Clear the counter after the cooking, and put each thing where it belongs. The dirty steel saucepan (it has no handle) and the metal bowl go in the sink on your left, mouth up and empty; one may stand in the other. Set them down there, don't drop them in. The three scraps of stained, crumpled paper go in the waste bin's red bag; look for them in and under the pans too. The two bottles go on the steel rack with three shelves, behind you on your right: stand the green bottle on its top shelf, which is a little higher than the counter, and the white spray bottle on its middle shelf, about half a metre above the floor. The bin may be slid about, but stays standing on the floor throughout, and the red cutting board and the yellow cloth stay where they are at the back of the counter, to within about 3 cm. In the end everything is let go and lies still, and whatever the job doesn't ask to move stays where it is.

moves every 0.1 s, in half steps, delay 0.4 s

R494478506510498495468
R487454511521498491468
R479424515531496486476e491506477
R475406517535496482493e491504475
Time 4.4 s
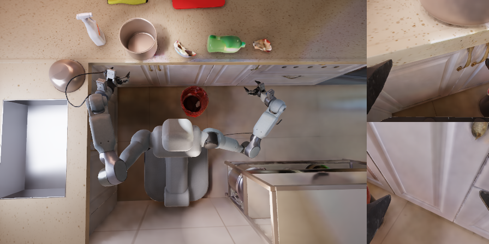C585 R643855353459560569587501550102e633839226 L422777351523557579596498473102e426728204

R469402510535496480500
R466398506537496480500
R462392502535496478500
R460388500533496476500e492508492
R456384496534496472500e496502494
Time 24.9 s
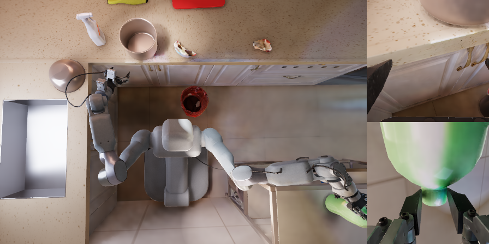C585 R713698158566500425575500566030e585736196 L422777351523557579596498473102e426728204

R504522496
R506522496
R500500500500500500490
hold
hold
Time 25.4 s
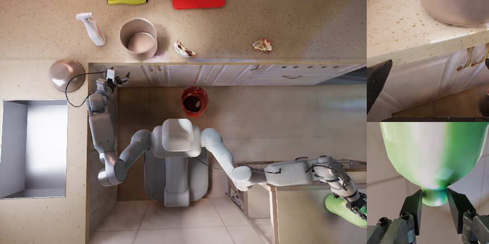C585 R713698158566499425575500566030e585736195 L422777351523557579596498473102e426728204

hold
R502502500500500500539
R502502500500500500539
R502504500500500500534
R502506500500500502515
R502506500
R502504500
R502504500
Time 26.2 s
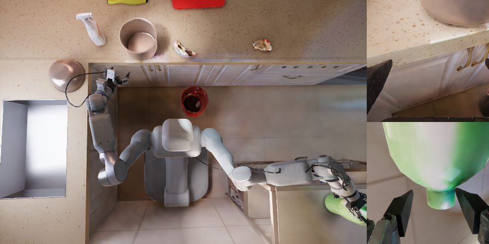C585 R712698158565498424576500566059e584736195 L422777351523557579596498473102e426728204

hold
R483498523
R463494546
R461484554
R463472556500496498534
R461466556502496498534
R459458558500498498525
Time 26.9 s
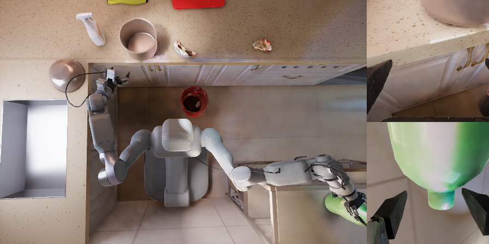C585 R710699160565500424576500565067e583736195 L422777351523557579596498473102e426728204

R472476567512492499507
R484494577524486497500
R485494579528484496500e483480523
R486496577528484498500e478478527
R486494577524484497500
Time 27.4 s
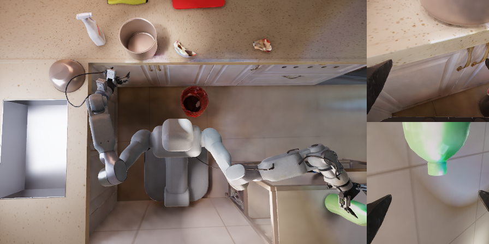C585 R701694172566502425575499566101e577732198 L422777351523557579596498473102e426728204

R488498575524486497500
R490502576526486499500
R492504578526484499500e487486521
R493506580526484499500e483484521
R488504573524488499500
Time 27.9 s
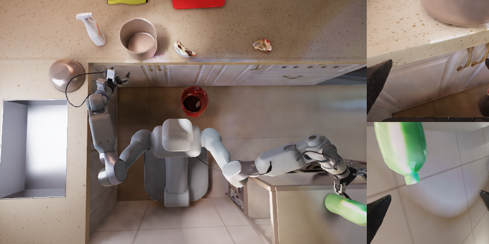C585 R698696191575519437566481573101e574728202 L422777351523557579596498473102e426728204

R490508572524488499500
R492506576524486499500
R494510578524486499500e489490517
R493510580524488501500e487488519
R490508570520490501500
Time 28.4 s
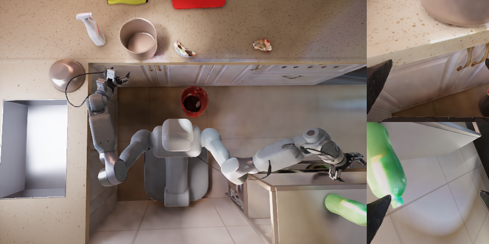C585 R696699209582533452558464574101e572726206 L422777351523557579596498473102e426728204

R492510572522490501500
R492514578524488501500
R492514578524488503500
R492514578522488503500e495494512
R492512578522488503500e493492514
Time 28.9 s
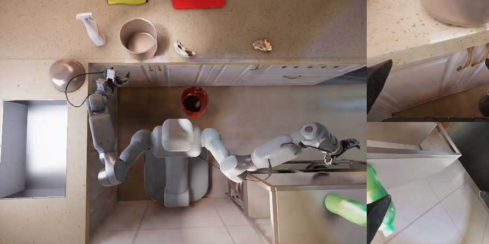C585 R694703227585542469551450570101e571724209 L422777351523557579596498473102e426728204

R492510572522490501500
R492512572522490503500
R492516578522488503500
R492516576522488503500
R490514578522488503500
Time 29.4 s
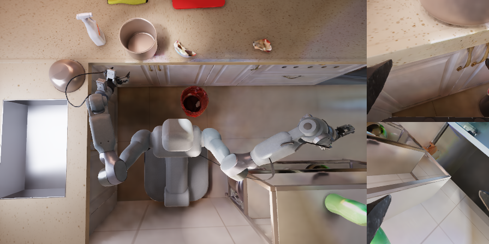C585 R692708247586550488546436561101e572724210 L422777351523557579596498473102e426728204

R490514578524488505500e506500504
R490514578524488505500e506500502
R490514572520492503500
R490516576520490505500
R488516577522488505500
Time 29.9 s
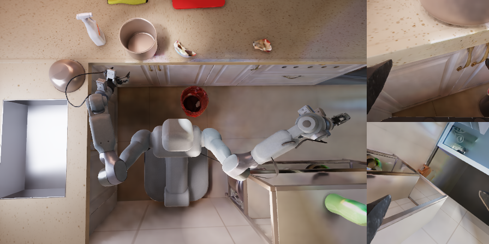C585 R690712264584554505544427552101e575724210 L422777351523557579596498473102e426728204

R488514575524490505500
R486514577522490505500
R486514577522490503500
R486514575522490503500
R484516575522490505500
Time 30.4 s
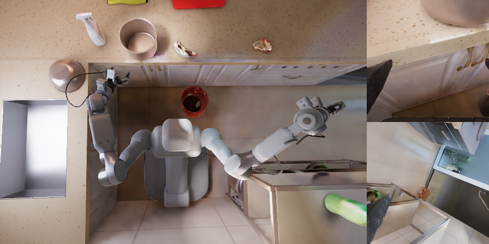C585 R688716282580555522544420540101e578725210 L422777351523557579596498473102e426728204

R484516575522490505500
R482514575522490505500
R482514575522492503500
R482514575522492503500
R478518575520490505500
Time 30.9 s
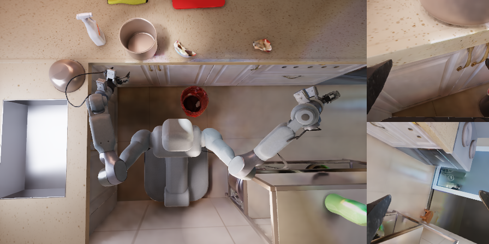C585 R685721300576553538546415527101e583727209 L422777351523557579596498473102e426728204

R478516575522490505500
R478514575522492503500
R476516575522492505500e516506505
R474516575522492505500e510502507
R484518565518496503500
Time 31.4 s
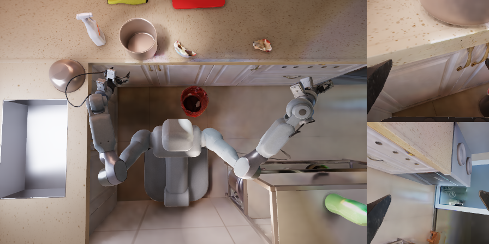C585 R682725320570547553549413512101e592731208 L422777351523557579596498473102e426728204

R482526569520494505500
R472522575522492505500
R470518570522494507500e517504513
R468516570522496507500e507496516
R476522565520498505500
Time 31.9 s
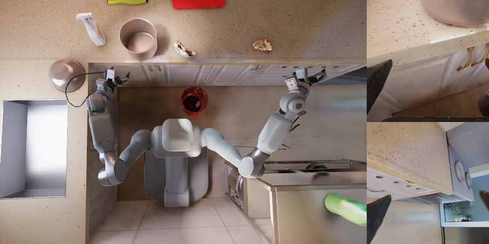C585 R678730337566538565552415497101e598734210 L422777351523557579596498473102e426728204

R472530569520496507500
R464524568524498509500e527510524
R462522568524500509500e516500527
R462528564522502509500
R458530566523502513500
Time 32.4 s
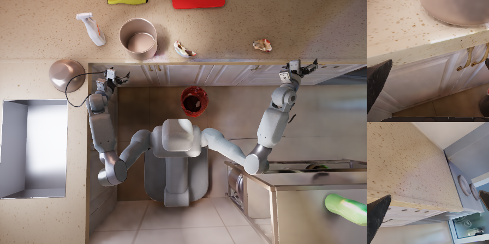C585 R673734352562530573557420484101e605738213 L422777351523557579596498473102e426728204

R450530561525504515500e514496541
R449528559525506515500e494478544
R449530553521510517500
R445534551521512521500
R441532549521514523500e482470563
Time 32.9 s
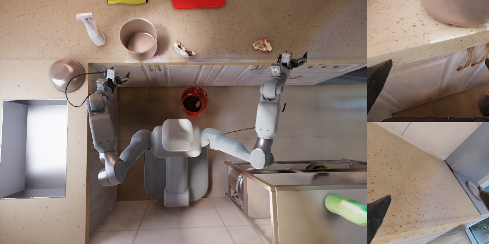C585 R665740368562520576565433465101e613741221 L422777351523557579596498473102e426728204

R439534547521514525500e472464567
R442528537516516527500
R444530533514516529500
R448518529514518527500
R454516525513516525500
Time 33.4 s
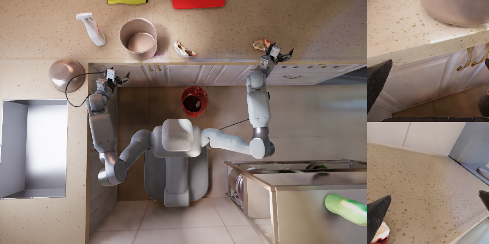C585 R654749379567517572571457444101e612736234 L422777351523557579596498473102e426728204

R465508522509510517500e505506544
R471506516507508514500e518516537
R475510513507508518500
R477506513507508516500
R481502509507506512500
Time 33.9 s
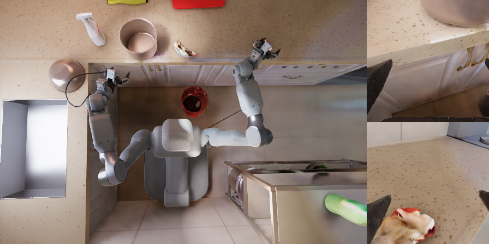C585 R642756386573526563568482429101e607731249 L422777351523557579596498473102e426728204

R483502509506504508500e519518525
R486502505504506508500e523522525
R484508507503506512500
R482506507503504512500
R490502505502502506500
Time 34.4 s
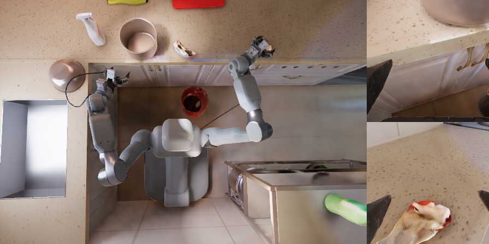C585 R638758388574532560564494424101e609733255 L422777351523557579596498473102e426728204

R494496504e510510509
R496494502e512510507
R496498502
R498496502
R498496500
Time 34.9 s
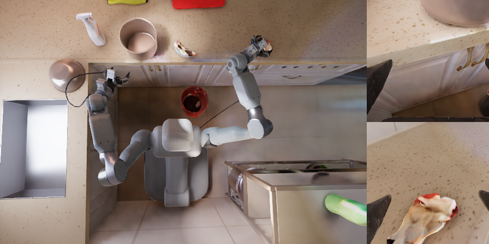C585 R636760388573536557562500421101e611735259 L422777351523557579596498473102e426728204

hold
hold
hold
hold
hold
R508518506500508502500
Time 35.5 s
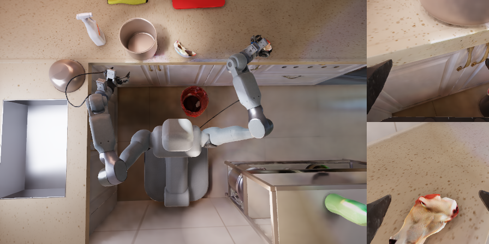C585 R636760389573536557562500421101e612736261 L422777351523557579596498473102e426728204

R515536515500514502500
R523556521498518502500
R529564522496522504500e490514568
R529560518496522504500e492520566
R523552519498520504500
R521546515498518502500
R517538513498514502500
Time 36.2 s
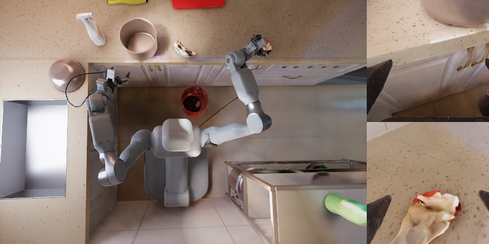C585 R639767391578538550553501415101e610737268 L422777351523557579596498473102e426728204

R516530509498512502500
R510514505500508500494e503514522
R504504502500502500494e507512510
R498502502500500502488
R498498502500500500488
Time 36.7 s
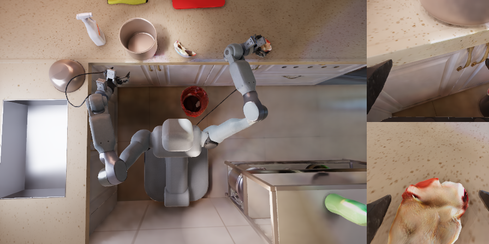C585 R645780395584541535538500408101e607740280 L422777351523557579596498473102e426728204

R500498502500500500488
R498498500500500500488
R498500500500500500488
R498500500500500500488
R500500500500500500488
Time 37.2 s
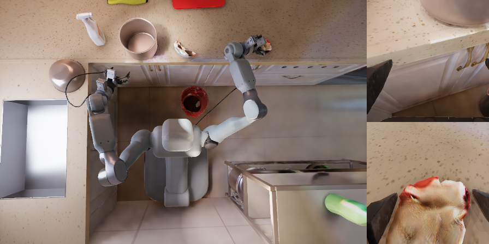C585 R646780395584541534537500407087e608742283 L422777351523557579596498473102e426728204

R500500500500500500488
R500500500500500500488
R500502500500500500488
R500502500500500500494
R500504500500500500494
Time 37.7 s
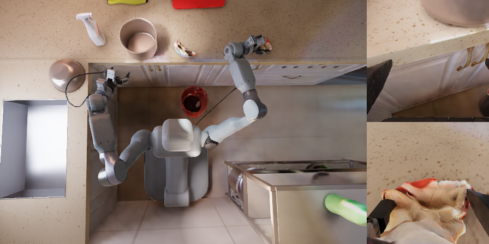C585 R646780395585541534537500407074e608742283 L422777351523557579596498473102e426728204

R502480500500500500494
R504458502500500500504
R506424502
R508402502
R506430500504500500504e498498498
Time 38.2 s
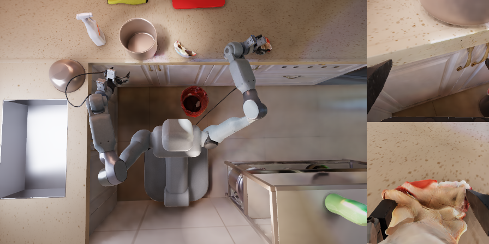C585 R646780395585541534537500407073e607741282 L422777351523557579596498473102e426728204

R504468498e506504500
R504496500502500500504
R504498500500502500504
hold
R502496500500500500504
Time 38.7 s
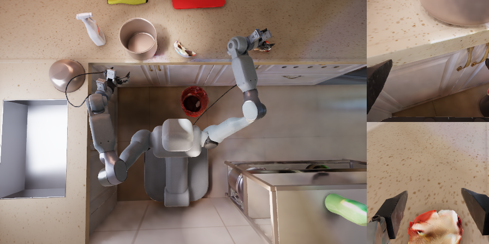C585 R646766395584541534538500407065e605739282 L422777351523557579596498473102e426728204

R500496500500500498504
hold
R500500500500500500504
hold
R500500500500500500504
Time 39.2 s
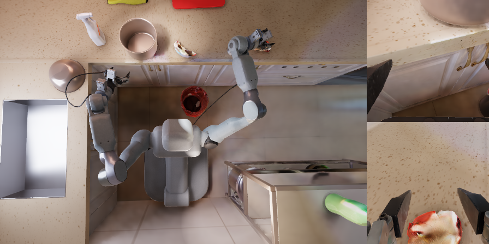C585 R647766395584541534537500407056e606740282 L422777351523557579596498473102e426728204

R500500500500500500504
hold
R500500500500500500504
R500500500500500500504
hold
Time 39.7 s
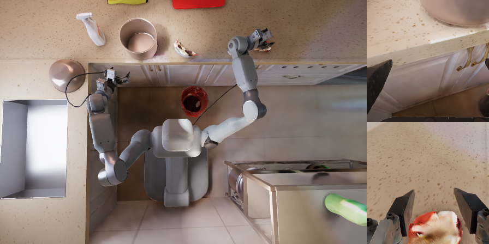C585 R647765395585541534537500407047e606740282 L422777351523557579596498473102e426728204

R500500500500500500504
hold
R500500500500500500504
R500500500500500500504
hold
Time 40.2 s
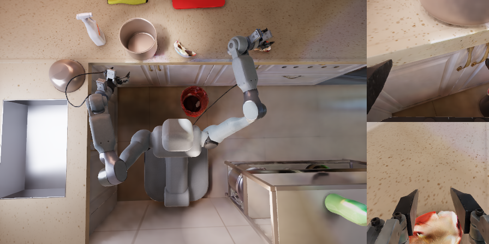C585 R647765395585541534537500407040e606740282 L422777351523557579596498473102e426728204

R500500500500500500504
R500500500500500500504
hold
R500500500500500500504
hold
